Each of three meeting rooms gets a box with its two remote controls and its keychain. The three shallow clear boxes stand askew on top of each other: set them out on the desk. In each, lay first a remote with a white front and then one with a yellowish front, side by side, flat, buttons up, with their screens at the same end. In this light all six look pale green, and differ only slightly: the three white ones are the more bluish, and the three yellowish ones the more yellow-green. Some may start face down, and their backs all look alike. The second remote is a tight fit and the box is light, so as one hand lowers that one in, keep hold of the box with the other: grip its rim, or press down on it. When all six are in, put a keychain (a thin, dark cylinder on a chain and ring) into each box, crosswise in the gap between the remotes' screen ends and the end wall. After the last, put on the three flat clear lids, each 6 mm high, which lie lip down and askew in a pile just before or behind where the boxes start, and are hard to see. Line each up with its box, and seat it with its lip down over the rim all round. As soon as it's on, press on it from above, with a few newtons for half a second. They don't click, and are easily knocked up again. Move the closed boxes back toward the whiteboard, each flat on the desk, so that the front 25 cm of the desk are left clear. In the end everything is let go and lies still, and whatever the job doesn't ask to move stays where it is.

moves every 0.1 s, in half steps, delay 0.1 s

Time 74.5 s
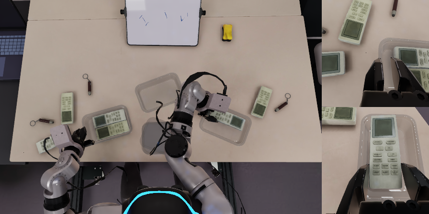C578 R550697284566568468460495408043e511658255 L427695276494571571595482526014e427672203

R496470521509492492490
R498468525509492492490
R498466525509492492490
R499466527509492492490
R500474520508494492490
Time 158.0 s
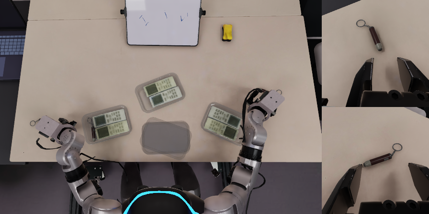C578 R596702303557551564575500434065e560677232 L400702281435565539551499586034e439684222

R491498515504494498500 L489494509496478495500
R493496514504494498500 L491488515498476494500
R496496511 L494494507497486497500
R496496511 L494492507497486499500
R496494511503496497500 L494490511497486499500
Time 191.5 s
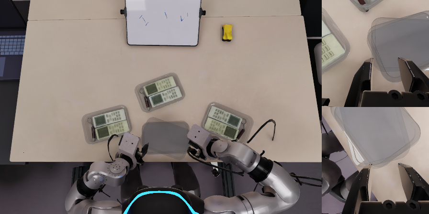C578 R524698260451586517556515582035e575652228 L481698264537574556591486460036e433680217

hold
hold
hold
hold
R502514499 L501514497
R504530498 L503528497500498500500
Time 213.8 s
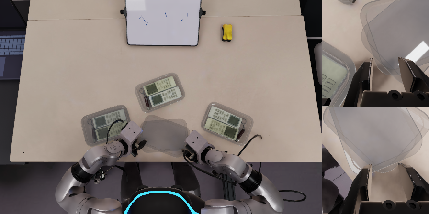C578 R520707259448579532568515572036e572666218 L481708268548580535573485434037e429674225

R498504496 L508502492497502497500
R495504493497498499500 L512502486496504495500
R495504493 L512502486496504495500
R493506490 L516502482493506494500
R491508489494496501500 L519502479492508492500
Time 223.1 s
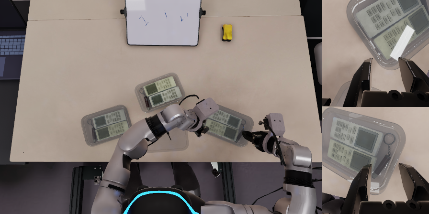C578 R574700269469586541594534498037e578647215 L537700277550586500550471418037e478656259

R487502506502498506500 L510502489498504494500
R487506506502498506500 L510508489498504494500
R501510497501498502500 L499510494498502496500
R518510490498498496500 L491506500499502498500
R521506489502498495500 L487504501505502496500
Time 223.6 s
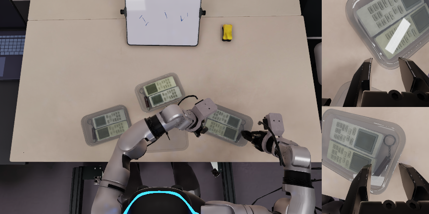C578 R574701270468585543594535499037e578647214 L536702276551586499549469419037e477657259

R525502487509500490500 L482504503509500496500
R524496494515502489500 L484500503518502497500
R520488506522502486500 L485492506523502497500
R520484515525500487500 L491486504525502493500
R518484512524500485500 L491484504525500493500
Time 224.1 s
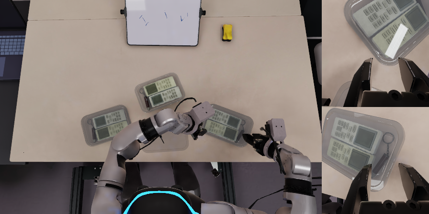C578 R575701268468580550593535503037e578647209 L536701275557582504544473415037e472660259

R516476511514502487500 L493478505518500497500
R509470507506502489500 L497472508509498500500
R492480506500502491500 L512482508504496505500
R474492505499502494500 L526492504502496506500
R479498502498504494500 L518502505503496507500
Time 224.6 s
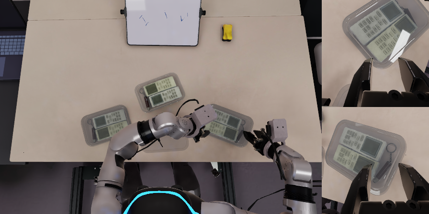C578 R573696270470576557595532508037e578648206 L539695274561578508541477412037e471661258

R483506501498504494500 L511510510505494507500
R486512502497504493500 L511516510505494507500
R487514501497502493500 L509518511505494507500
R498522494495502493500 L498522516505494507500
R508526492495504493500 L489524516505496507500
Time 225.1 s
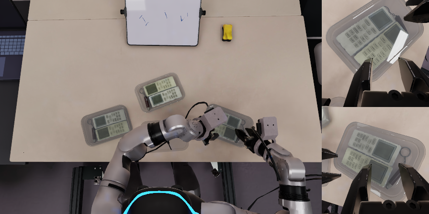C578 R567696272470576558595531508037e577650206 L545696272562578508541476412037e477660257

R513526494495504493500 L487526514506496508500
R515522495497502493500 L486526513506496508500
R517524495497504493500 L486526513505496507500
R517526495497504493500 L486526513505496507500
R517524495496504491500 L484526513505496507500
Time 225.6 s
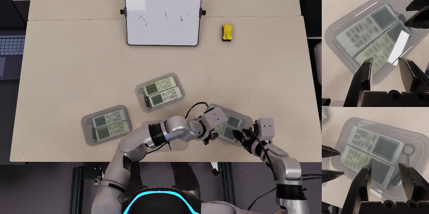C578 R566699272469576558594533508037e577652206 L546699272562578509542477412037e478661257

R517518495496504491500 L484522513503496507500
R517516493494504492500 L485516511503496507500
R518516490494504492500 L484514513504496509500
R518516490494504492500 L484512513505496507500
R517516488494504492500 L486512513505496507500
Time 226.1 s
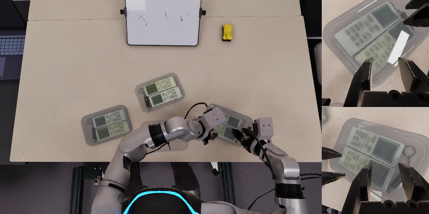C578 R566700273469575559594533508036e577652207 L546700272562578509542477412037e477662257

R519516488492504492500 L485510511505498507500
R517514488492504492500 L487510510503498507500
R513512490493502494500 L491508504
R509510492495502493500 L491506504
R508510492496502495500 L493506503
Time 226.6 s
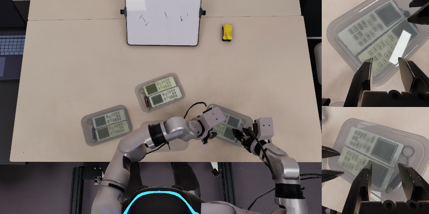C578 R566700273470575559594532509035e577652207 L545701273561579510543478412036e477662257

R508508492496502495500 L494506502
R508508492 L496504502
R506508493 L496504502
R506508493 L496504502
R506508493 L496504502
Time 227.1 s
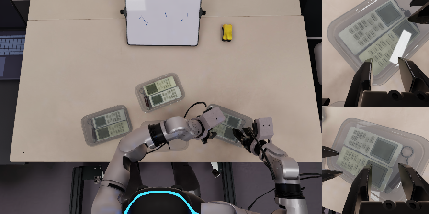C578 R566700273470575559595530509035e577652207 L545701273560579510543479412036e477662257

R505508491 L496504502
R505508491 L496502502
R506508493
R506508493
R505508491
R507508491
R505508491
R506508493
R506508493
R505508491
R507500491 L498494501
R506490493 L498484501
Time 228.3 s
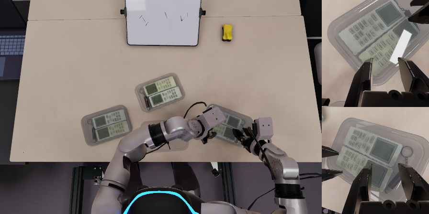C578 R567700273471576559595530509035e577652207 L544701274560579510543479412036e477662257

R503468492 L497464499
R496448495 L501442497
R470446502506496504500 L482442488498500490500
R444452511515490504500 L462454482497502488500
R434464509515488504500 L450466476497502488500
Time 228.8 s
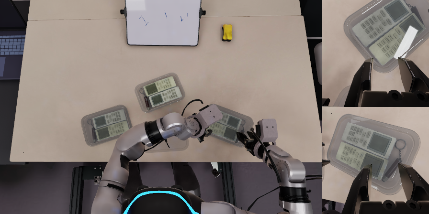C578 R567696269475580555596527505035e577649205 L538697275554583513547483413036e474660258

R435476506514488503500 L451474471499504487500
R434486504513490501500 L447482473499504487500
R432492503516490502500e493530494 L443488474499502487500
R428496501514490503500e491532495 L443488474500502489500
R430498500512488502500 L445490474500502489500
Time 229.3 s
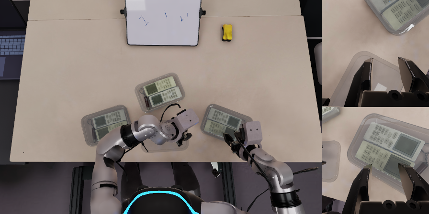C578 R555694269473576559596524513035e576653203 L520698272553583514548483414036e458667256

R429500498512488502500 L445490474500502489500
R429502496512490502500 L443490474500498491500
R428504494512490502500 L447488473500498491500
R430504495512490502500 L447488473500498491500
R430508493512490502500 L445488474499498492500
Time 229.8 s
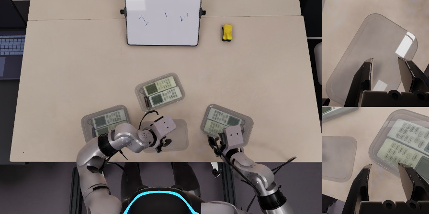C578 R542697268471573562596520521035e575659203 L503701267551585515551484416036e443669248

R431510491511490500500 L443488474501496493500e433478457
R434510489509490500500 L447486479502496495500e440472456
R451506493507492501500 L474484485503498492500
R458504494507492501500 L486484487502498490500
R461502495507494501500 L483486490501496493500
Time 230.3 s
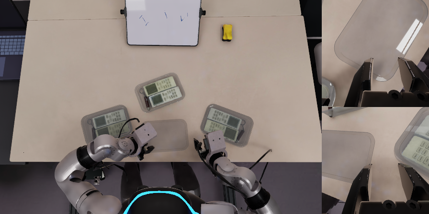C578 R531700266470570564595517527035e572666205 L488702262548586515555484418036e431666239

R458500494507494501500 L477488492502496495500
R463500494505494502500 L489486494503498492500
R469498494505494502500 L492488497503498492500
R472498495504494505500 L497488497503498492500e485482485
R474496496504494505500 L497488499503498492500e486482487
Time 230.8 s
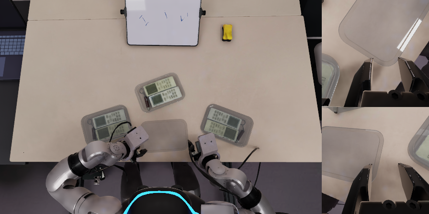C578 R526701265470569566595514529035e569670206 L482703260546587517557485419036e426664234

R474496496504494505500 L498490496501498493500
R474496496504494505500 L501492493501500493500
R472496497504496505500 L499490498501500493500
R478494499504496505500 L504488500503500492500
R482492499504496505500 L508486503503500492500
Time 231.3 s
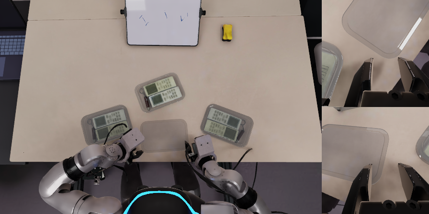C578 R524703264470569566595513530035e568672205 L479703259545588517558485420036e424661231

R487492499502496506500 L512488503503500492500
R484492498502496506500 L512488503501500493500
R484492498501496506500 L512488503501500493500
R484492498501496506500 L513490501501500493500
R488492498501496506500 L512492502501500493500
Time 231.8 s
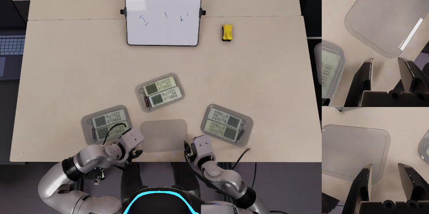C578 R523702264470568567594512530035e567673206 L479703259545587518559486420036e423660231

R490494498 L509494500
R495496498 L504496498
hold
hold
hold
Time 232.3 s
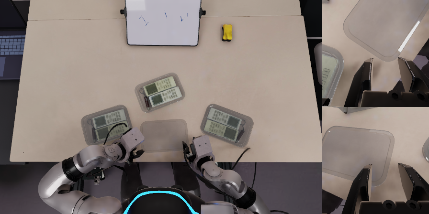C578 R522701264467567566594514532035e567673206 L480701259548586519558485420036e424661231

hold
R498514510502502499500 L495514509
R493528518 L490526517
R496538517 L489534520
R499538507 L492534512
R503534501 L497532503
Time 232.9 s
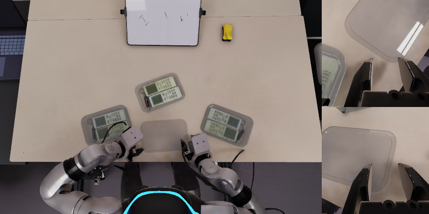C578 R521705266467566567594515531035e565675206 L479705261548586518558484420036e424662230

R500532500 L499530503
R500522500 L501522502
R497516499 L501516502
R494512496 L506508499
R489512494 L511506500
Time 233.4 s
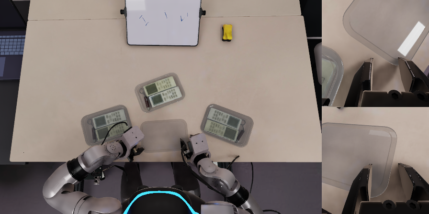C578 R520709267467565568594515531035e564676205 L480709261548586519558485420036e425665229

R488512492 L510504498
R487510490494498502500 L511504495496500502500
R484508489491498508500e504498505 L515504495
R480506489491498515500e504496505 L520504496495500498500
R479506487490496513500 L515504494495500498500
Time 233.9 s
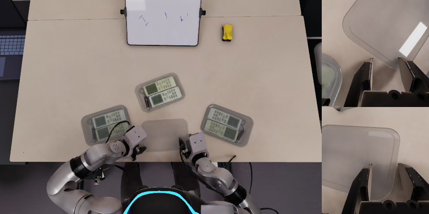C578 R519709268468565569595515529036e563677206 L481709263547586520559486421036e426666231

R478508485491494510500 L511504491495502498500
R478508484492492508500 L510504489495502498500
R478508484492492508500 L511504491495504498500
R478508484492492508500 L510504489497504497500
R478508484492492508500 L510504489496504495500
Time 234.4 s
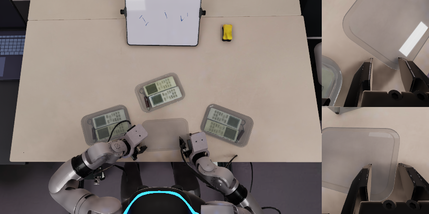C578 R520709268468564570595518527036e564677206 L482709263546586520560486421036e427667232

R478508484492492508500 L510504489496504495500
R478508484492492508500 L510504489497504497500
R478508484492492508500 L510504489
R478508484492490508500 L510504489
R478508484492490508500 L510504489
R479508483492490508500 L510504489497502497500
R479508483492492508500 L510504489497502497500
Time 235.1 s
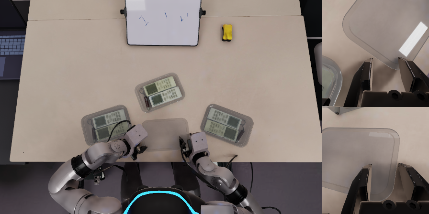C578 R520709269468564569595518527036e564677206 L482709263546586520560486421036e427667232

R479504483491492510500 L510500489494504496500
R479502483491492515500 L510498489494504496500
R479498483490492517500 L510494489493504494500
R478494484491492519500 L511492491493504494500
R478488485491492515500 L512484493495504493500
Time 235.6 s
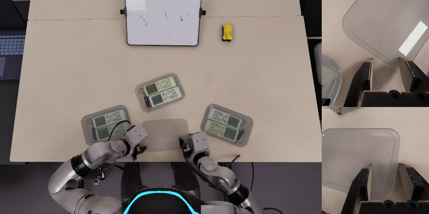C578 R519708268465565568594522527036e565676206 L481709262546587519560485422036e427667232

R479480487494492511500 L513476494498504494500
R481464491497494508500 L514458496499510494500
R482450495499494507500 L514446498501518493500
R482446503499492507500 L512444503501522493500
R481446511499490507500 L512446508499524492500
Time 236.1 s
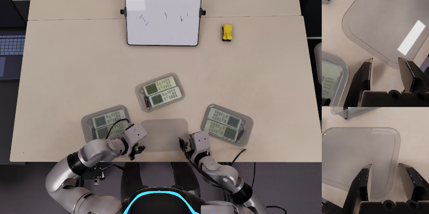C578 R519703267463566566593525527036e566674209 L481703263546587516556485419036e426663234

R478460529497486508500 L510458524497518493500
R474470542495484509500 L509468540498510494500e507468532
R476486554493482509500 L511482550497500493500e512474532
R477498558489480509500 L511490552494494492500
R479504562488480507500 L514494557494490492500
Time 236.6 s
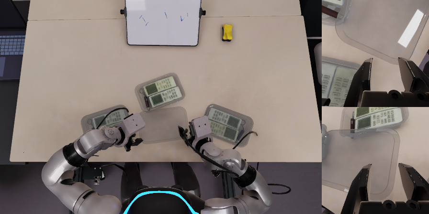C578 R518695279459565564591525534037e568671223 L479697269547588511551483415036e427656241

R480504563485480506500 L512492562494488492500
R477504562485480506500 L511492565494488492500
R477504562485480505500 L509490566494488492500
R478504564484480503500 L512488567494488492500
R480504563484480503500 L512488567492486492500
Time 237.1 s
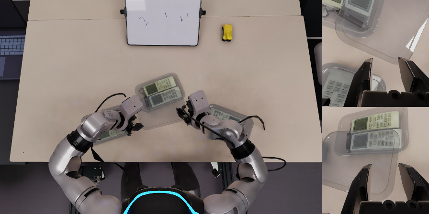C578 R516695295452569554587527542037e564666239 L479697282548587509559476423036e432655247

R482504538486486504500 L512488547497490493500
R483502531486488504500 L514488542498490494500
R481498532488488503500 L513486540498488494500
R484492538492488501500 L514486542498486494500
R481494528493488505500 L512486534498490494500
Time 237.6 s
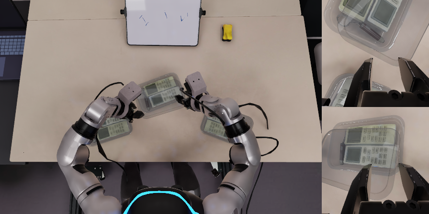C578 R515696306450574544584529545037e557659251 L479697291548587510568471432036e438653252

R482494523493490505500 L513486529500494496500e518480516
R481492521495492504500 L513484525500496496500e514478513
R480490520497492503500 L516486521501498493500
R484488518499492503500 L517486519501498493500
R485486520499494503500 L517486519502498495500
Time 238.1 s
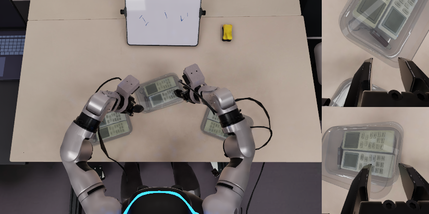C578 R515697310449577538582531547037e552654256 L479697295547588510572468439036e441651255

R483486521500494504500 L516484521
R483486516500494504500 L514484518503500497500
R483486512502494504500 L513484514
R483484507502496504500 L514484512505504496500
R485484505502496506500 L513484510506504498500
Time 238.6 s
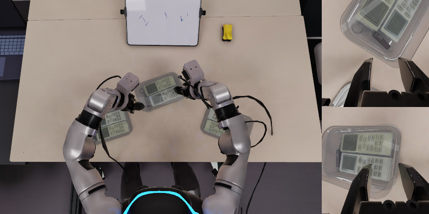C578 R515698313449578536582532548037e548652258 L479697297548587510574466442036e443651256

R485482505504496505500 L515484509506504498500
R483480505504496505500 L515484509506504498500
R484484503502496504500 L513488505505504496500
R485488500500496504500 L512492503
R486494497 L512494502
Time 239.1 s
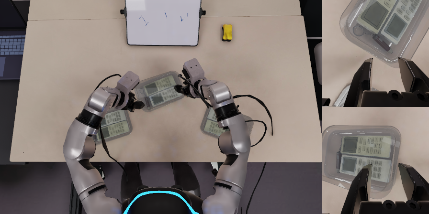C578 R515696314449577537582531548037e548651259 L479696298548587511574467441037e443650256

R488496497 L509494500
R488496497 L509494500
R489498496 L507496501
R489498496 L507494501
R488498497 L507494501
R489498496 L507496501
R489498496 L507496501
R488498497 L507494501
R489498496 L507496501
R489498496 L507496501
R486506504500492504500 L508504503501496497500
R486516513500486504500 L509512505501492497500
R490522511501488502500 L512516503500494496500
R498524505 L515514500499498494500
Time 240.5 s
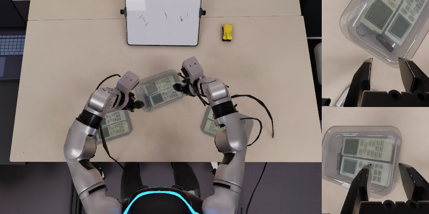C578 R514697315446577536580532551037e545650260 L478698299546588513576469443037e443651256

R496516500 L515508500501500493500
R493514494 L511506500
R497510488 L513500494
R499506483 L515496489
R498502479 L517494484
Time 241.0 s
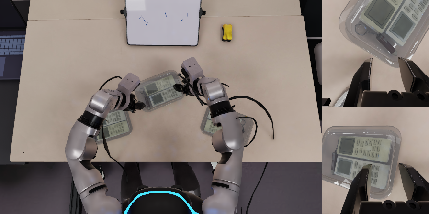C578 R514700316447577536579531553037e544651260 L480700298547587513576468444037e443653256

R493498479 L516494482
R493498483 L512494488
R490498487 L510494493
R490502491 L507498497
R491506493 L507502497
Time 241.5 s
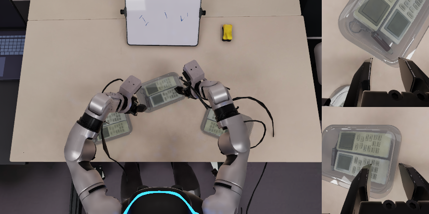C578 R515699313447577536579530553037e548652258 L481700296547587513576468443037e442654255

R491510493495500504500 L507506497
R489516494 L508510499
R504514500498500501500 L496510495499500498500
R519512505499502498500 L483512492
R524510505504500500500 L480510489503500503500
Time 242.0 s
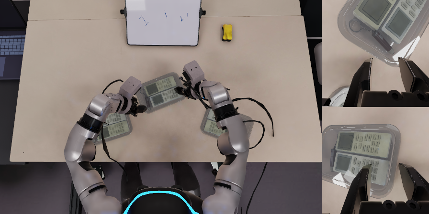C578 R515701313446577535579532552037e548653258 L481701296548587513575467443037e441655254

R529506507511502500500 L478510490509500507500
R526500504519504503500 L482502493515502509500
R524490505521506504500 L483494496518502512500
R522484506522508506500 L484492498519502514500
R519480509524508505500 L483494496519504514500
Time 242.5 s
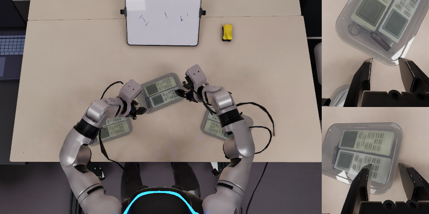C578 R515701312440570539575533557037e553656255 L481700295548585521573474436037e438656252

R518476507516508502500 L482488499511500510500e485488491
R515468509510508498500 L483482501504496509500
R501480502505510496500 L499492507498494510500
R492492497503510492500 L512506508495494509500
R495500498502508495500 L505514507495494509500
